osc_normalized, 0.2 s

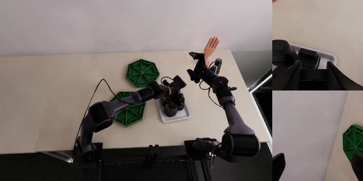R 384 -249 333, 88 33 -34, -33 -9 -94, 97. L 252 -188 232, 29 -65 -70, -91 -40 0, 39. Camera -178 41 1010, 50 0 -86, -1 -100 -1

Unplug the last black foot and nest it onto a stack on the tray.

[0.000, 0.000, 0.000, 0.000, 0.000, 0.000, -0.96, 0.003, -0.004, -0.075, 0.000, 0.000, 0.000, 0.45]
